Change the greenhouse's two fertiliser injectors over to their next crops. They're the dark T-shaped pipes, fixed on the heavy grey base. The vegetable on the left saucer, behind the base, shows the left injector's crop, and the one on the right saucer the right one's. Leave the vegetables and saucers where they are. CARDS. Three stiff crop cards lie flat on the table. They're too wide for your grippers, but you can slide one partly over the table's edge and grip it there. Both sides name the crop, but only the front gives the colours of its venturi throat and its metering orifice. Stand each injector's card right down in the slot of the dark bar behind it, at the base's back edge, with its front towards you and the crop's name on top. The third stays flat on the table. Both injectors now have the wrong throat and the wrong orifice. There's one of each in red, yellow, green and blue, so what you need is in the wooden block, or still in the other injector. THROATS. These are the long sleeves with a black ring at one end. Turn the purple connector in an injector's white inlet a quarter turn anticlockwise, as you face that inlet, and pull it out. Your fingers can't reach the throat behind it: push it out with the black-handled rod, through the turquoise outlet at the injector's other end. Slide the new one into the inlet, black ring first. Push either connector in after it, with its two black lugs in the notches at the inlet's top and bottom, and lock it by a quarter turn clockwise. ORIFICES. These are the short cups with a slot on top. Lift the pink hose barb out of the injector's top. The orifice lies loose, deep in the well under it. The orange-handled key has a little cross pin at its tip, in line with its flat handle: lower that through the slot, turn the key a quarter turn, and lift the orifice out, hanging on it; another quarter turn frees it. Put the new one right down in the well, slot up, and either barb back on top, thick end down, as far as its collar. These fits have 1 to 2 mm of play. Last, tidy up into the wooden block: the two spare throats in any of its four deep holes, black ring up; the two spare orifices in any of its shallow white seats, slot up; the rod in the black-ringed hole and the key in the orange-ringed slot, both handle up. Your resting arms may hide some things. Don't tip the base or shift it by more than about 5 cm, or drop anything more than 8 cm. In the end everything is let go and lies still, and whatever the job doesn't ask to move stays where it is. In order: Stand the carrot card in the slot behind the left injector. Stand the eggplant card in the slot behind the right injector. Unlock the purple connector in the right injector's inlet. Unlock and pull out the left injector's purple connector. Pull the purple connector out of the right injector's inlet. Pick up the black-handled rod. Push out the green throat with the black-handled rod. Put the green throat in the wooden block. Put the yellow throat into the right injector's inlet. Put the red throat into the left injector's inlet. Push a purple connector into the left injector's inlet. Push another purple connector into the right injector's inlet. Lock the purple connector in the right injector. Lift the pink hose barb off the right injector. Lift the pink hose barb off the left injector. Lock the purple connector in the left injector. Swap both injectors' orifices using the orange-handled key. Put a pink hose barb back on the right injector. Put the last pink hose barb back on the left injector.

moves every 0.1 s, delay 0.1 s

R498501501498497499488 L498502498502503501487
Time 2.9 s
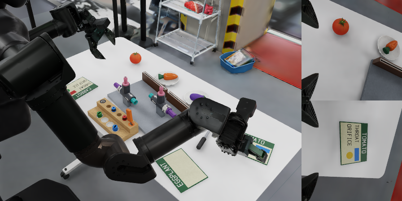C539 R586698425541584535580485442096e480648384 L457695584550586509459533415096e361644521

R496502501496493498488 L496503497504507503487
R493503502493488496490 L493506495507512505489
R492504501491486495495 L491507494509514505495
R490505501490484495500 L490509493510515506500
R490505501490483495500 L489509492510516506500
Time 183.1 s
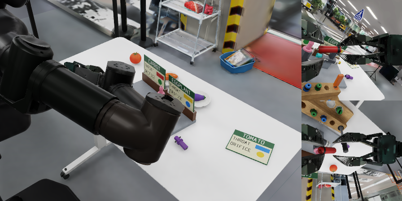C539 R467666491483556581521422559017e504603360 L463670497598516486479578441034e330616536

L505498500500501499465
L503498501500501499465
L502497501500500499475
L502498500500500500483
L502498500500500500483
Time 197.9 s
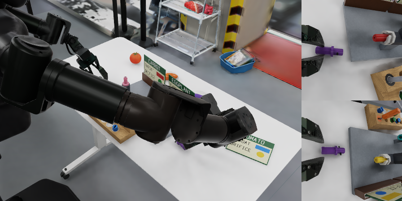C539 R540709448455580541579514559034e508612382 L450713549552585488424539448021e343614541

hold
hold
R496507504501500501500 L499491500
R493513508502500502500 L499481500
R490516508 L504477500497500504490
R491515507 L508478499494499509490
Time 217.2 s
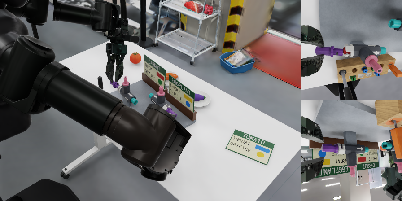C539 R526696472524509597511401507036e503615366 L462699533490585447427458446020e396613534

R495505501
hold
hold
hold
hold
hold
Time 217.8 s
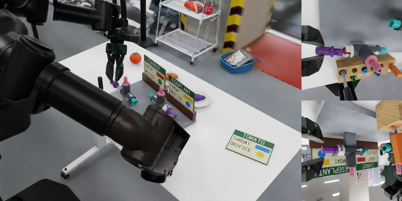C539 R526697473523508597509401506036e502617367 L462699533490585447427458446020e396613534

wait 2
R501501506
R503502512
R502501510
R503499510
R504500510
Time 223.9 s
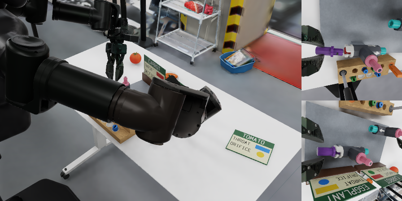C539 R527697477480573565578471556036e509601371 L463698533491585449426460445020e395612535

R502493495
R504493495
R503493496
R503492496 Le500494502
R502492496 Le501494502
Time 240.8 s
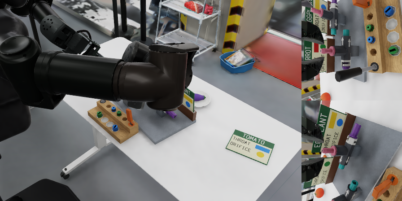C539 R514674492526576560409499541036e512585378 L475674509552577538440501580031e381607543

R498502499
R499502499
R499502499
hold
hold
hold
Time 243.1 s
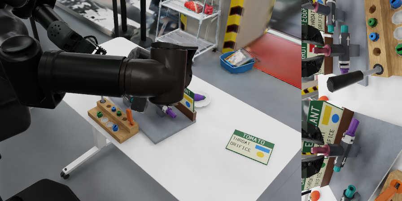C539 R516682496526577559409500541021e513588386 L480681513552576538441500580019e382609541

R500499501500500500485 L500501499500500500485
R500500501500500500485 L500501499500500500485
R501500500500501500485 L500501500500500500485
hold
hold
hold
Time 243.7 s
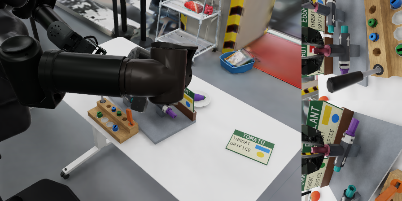C539 R516682497526577559409500541016e513587386 L480681513553576538441500581016e382609541

hold
R500494500 L500495500
R500489500 L500490500
R501483499 L500483500
R501480497 L500479499
R500484483 L501482507500504500490
R500489470 L503485517501506500490
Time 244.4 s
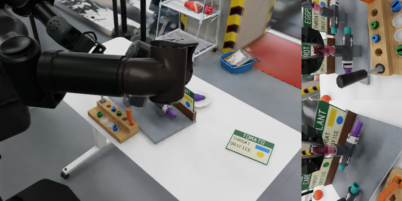C539 R516676495526577559409499541016e513585383 L480677512552577537442501581016e382607542

R501496471 L503487520502503499490
R501510477 L503499522501503499490
R499522478 L503511528500504499490
R497531474 L501516534501504500490
R497533477 L501518532501504500490
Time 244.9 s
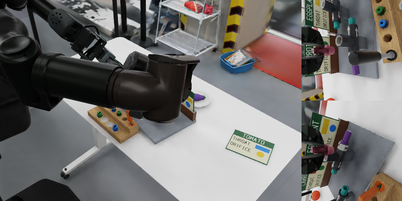C539 R516681482527576559409500541016e511588371 L481679523556577531451501587016e375602545

R497535481 L503518532501504500490
R498536482 L502519531501504500490
R498532484 L505521529501503500490
R499528486 L508524527501504500490
R499523489e501504504 L509523523501504500490
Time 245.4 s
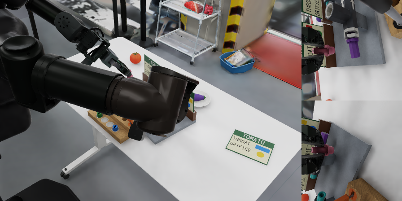C539 R515696474527576559409500541016e510593369 L484690537560576526459501591016e373603545

R498520493e502503507 L510520516501503501490
R499516497 L512517508501503501490
R499514499 L511514504e510510495
R499511497 L507510504500502500490e505508497
R499508498 L505507501
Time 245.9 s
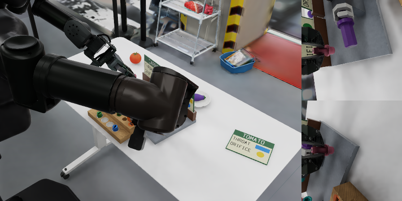C539 R515703473527576559409500542016e510595371 L488699541560577524463500593016e377606544

R499506499 L503506502
R499506499 L503506500
R499505499 L502506501
R500504499 L502504501
R499503499 L501504500
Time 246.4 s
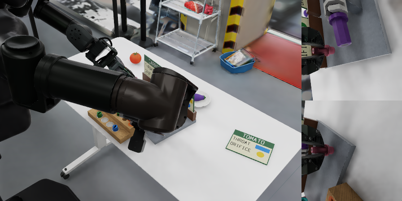C539 R515705473526576559409500542016e510596372 L489703542560577523464500593016e378608543

L502504500
L502504500
L501501501
hold
hold
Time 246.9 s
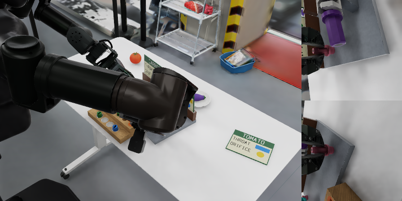C539 R515706472526577559409500541016e510597372 L489705542560576523464500593016e379609542

L501498500
L501498500
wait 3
R500500500500500500517 L501499501500500500517
R500500500500500500517 L501499501500500500517
R500500500500500500514 L501499501500500500514
R500500500500500500506 L500500500500500500506
hold
hold
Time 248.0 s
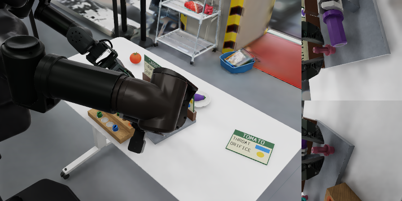C539 R515706472526577559409500541031e510596372 L490705542560576523464500593031e378609543

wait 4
R498492494 L493491497
R495483487 L486483495
R495479485 L484477495496496499505
R496480486 L483476494492493499505
R499487492 L487480495489491499500
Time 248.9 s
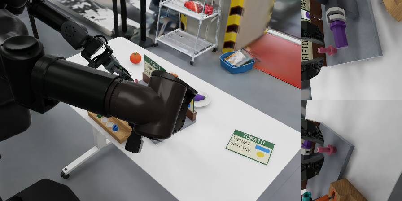C539 R512699467526577559409499541031e509594365 L483698539559578522459506591034e372606545

R501495498 L492485498487488499500
L493488498486487499500
L492490497486487499500
L491490498486487500500
L491490498486487500500
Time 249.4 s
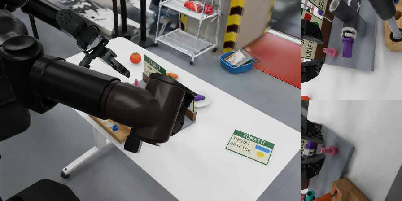C539 R512698466526577559409500541031e508593363 L479692537556582515442526577035e365605546

L492489499486487500500
L492490497486487501500
L492490498487486502500
L492490498488486503500
L492491498488486503500
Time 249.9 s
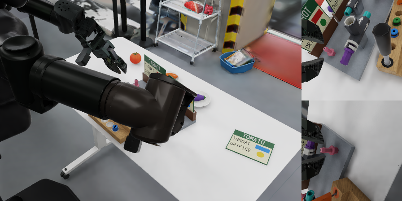C539 R512698466526577559409500541031e508593363 L474687535551586507425541552035e360605546

L493492497488486502500
L492494497488485503500
L492495497488485503500
L493496497488486503500
L493497497488486504500
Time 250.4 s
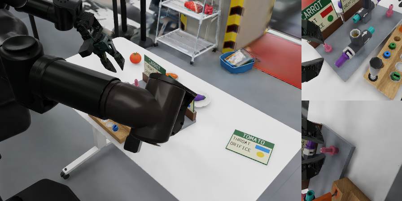C539 R512698466526577559409500541031e508593363 L471683534545589499413545520035e357605546

L494498497488486504500e496509497
L494499496488486503500e496510497
L495503495487485503500
L495504496488485504500
L496507496489486505500
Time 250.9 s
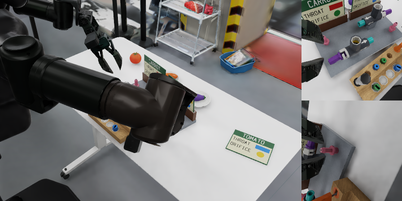C539 R512698466526577559409500541031e508593363 L467683532541591490409539486035e356609545

L497509494489486505500
L497512495489486505500
L498511496490487505500
L499508497494491504500
L500506497495493503500
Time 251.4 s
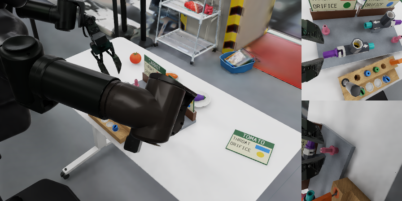C539 R512698466526577559409500541031e508593363 L466688530536592483413526458035e359612544

L499507497494493504500
L499508498494492504500
L499506498496494503500
L499505498496495503500
L500505498496494503500
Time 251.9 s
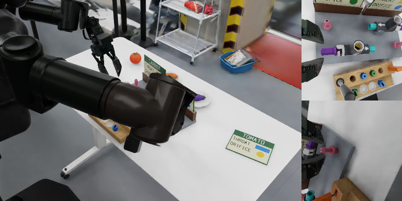C539 R512698466526577559409500541031e508593363 L465691529533592479418517446035e361614543

L500504499498496502500
L500502499
hold
hold
L501506498499498499500
L503511497499497498500
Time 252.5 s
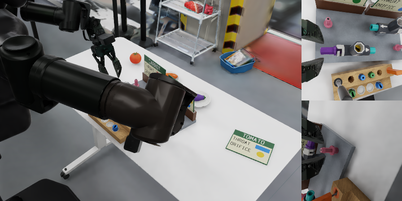C539 R512698466526577559409500541031e508593363 L465692529532592478420514441035e363615543

L501509497
L501508497
L503508498
L502509497
L502508497
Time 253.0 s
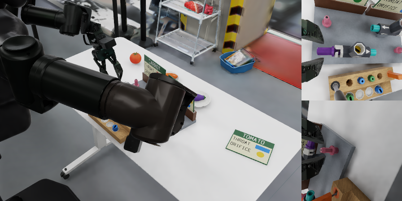C539 R512698466526577559409500541031e508593363 L467696528534591478422515439035e363618542

L502507497
L502507497
L501508498
L500506498
L500503499
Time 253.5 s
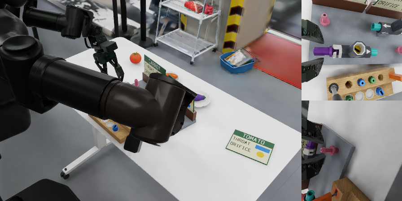C539 R512698466526577559409500541031e508593363 L468700527534591478422514439035e364619541

hold
L500501499500500500464
L500501499500500500464
L499501499500501500474
L499501499500501500480
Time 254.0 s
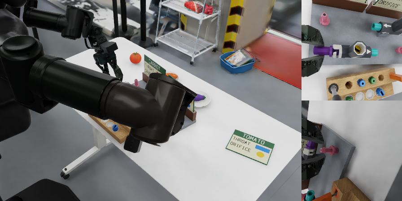C539 R512698466526577559409500541031e508593363 L468700527534591478422515439021e364619541

L499501499500500500480
L499501499500500501480
hold
hold
hold
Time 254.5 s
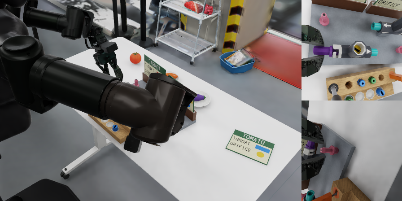C539 R512698466526577559409500541031e508593363 L468700527534591478422515439021e364619541

hold
L500501500503500497490
L500500500505500493490
L500500500508500489490
L501500500510500486490
L501500501511500485490
L501500501512500484490
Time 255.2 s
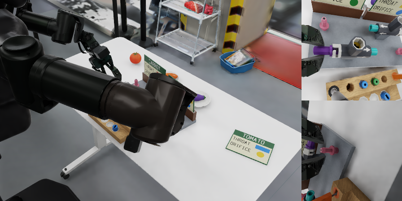C539 R512698466526577559409500541031e508593363 L468700527549587490426535443021e356621540

L501500501512499484490
L501500501512499484490
L501500501512500484490
L501499501512500484490
L500499501512500484490
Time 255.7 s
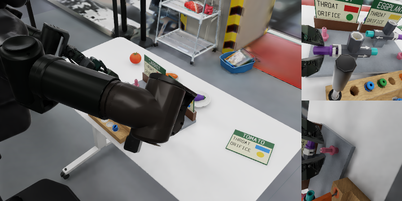C539 R512698466526577559409500541031e508593363 L469699527572569507441566454021e345624536

L500499501512500484490
L500499501511500485490
L500499501511500485490
L500500501511499485490e494516486
L500500501511499486490e496518485
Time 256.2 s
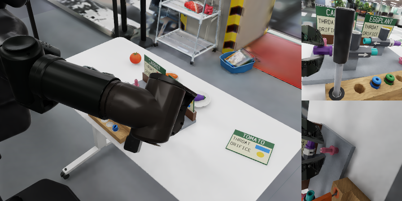C539 R512698466526577559409500541031e508593363 L469698527588542520464589471021e340629532

L500500501508500489490
L500500501506500492490
L500499502503500496490
hold
L501499502
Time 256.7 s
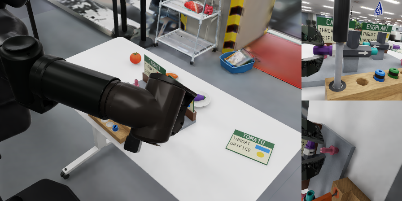C539 R512698466526577559409500541031e508593363 L469698527593526524478596481021e339634527

L501499502
L500499502
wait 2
L500499501501499500516
L500499501501499500516
L501499501500500500513
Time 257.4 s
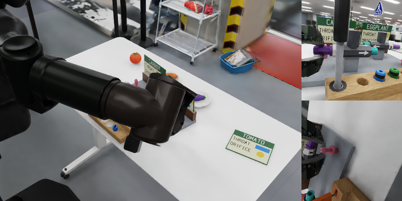C539 R512698466526577559409500541031e508593363 L469698528593526524478596482026e339634527

L501499499500500499506
hold
hold
hold
hold
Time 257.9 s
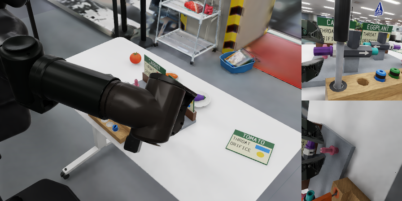C539 R512698466526577559409500541031e508593363 L469698528593526524478596482035e338633528

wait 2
L491497498
L481495496
L478495496497501505500
L480496496494501509500
L490493499496500505500
L499494502495500507500
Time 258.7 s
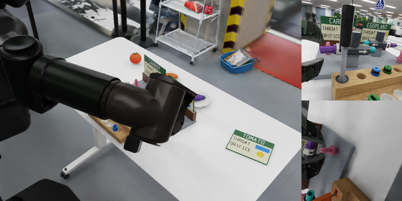C539 R512698466526577559409500541031e508593363 L461696526592533522472593477035e333628529

L502497502491500512500
L505491506491500513500
L505491505491501513500
L505490505491500512500
L505491505490500512500
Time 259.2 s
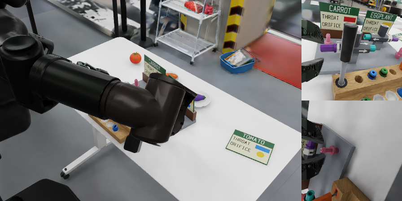C539 R512698466526577559409500541031e508593363 L461696526581557514451578463035e334623533

L506491504490500512500
L507491505491500513500
L508491504491501513500
L508491505491500512500
L507492506491500511500
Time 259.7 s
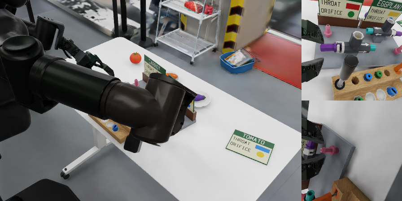C539 R512698466526577559409500541031e508593363 L462695526562578500432554450035e342620538

L507492504491500511500
L506493505494500509500
L506494504496500506500e514503501
L503497503498500503500e506504499
L502499501
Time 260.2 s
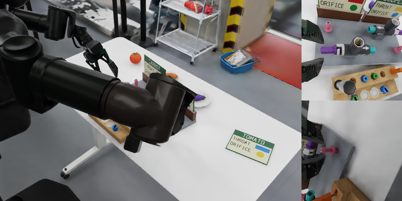C539 R512698466526577559409500541031e508593363 L464693528548587490425535444035e350619540

hold
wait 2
L501505499499499499500
L503510498498497498500
L504512497
L505510497
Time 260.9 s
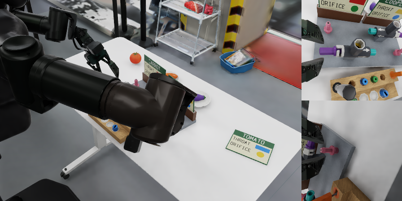C539 R512698466526577559409500541031e508593363 L465695528550586490427536442035e351621539

L505508498
L503507498
L502507498
L503507498
L503508498
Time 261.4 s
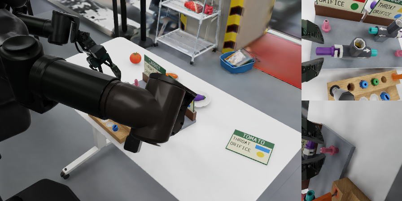C539 R512698466526577559409500541031e508593363 L467698527550586490427536441035e353623538

L502506498
L501503499
hold
L500501499500500500464
L500500499500500500464
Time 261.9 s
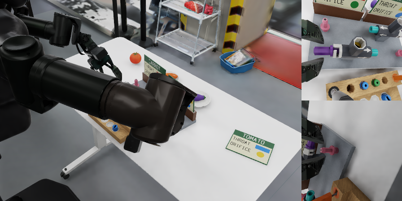C539 R512698466526577559409500541031e508593363 L468700527550586490427535441025e354624538

L500500499500501500475
L500500499500501500481
L500500499500500500481
L500500499500500500481
hold
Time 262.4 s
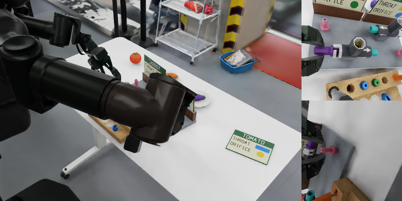C539 R512698466526577559409500541031e508593363 L468700527550586490427536442020e353624538

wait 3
L500500500502500497490
L500500500505500494490
L500500500508500490490
L500500500509500488490
L500500500510500487490
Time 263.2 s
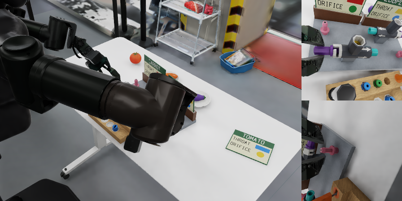C539 R512698466526577559409500541031e508593363 L468700527559581497431548445020e349625537

L500500500511500486490
L500500500511499486490
L500500500511499486490
L500500500511500486490
L500500500511500486490
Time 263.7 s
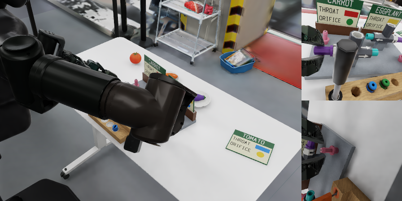C539 R512698466526577559409500541031e508593363 L469699528579559514450576459020e340628532

L499500499511500486490
L499500500510500486490
L500500500510500486490
L500500500510500487490
L500500500508499490490
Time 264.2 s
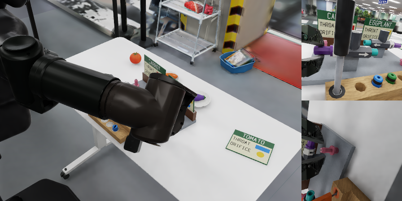C539 R512698466526577559409500541031e508593363 L469698528592533523472593476022e338633528

L500500500506499493490e499511490
L500500501503500497490
hold
hold
hold
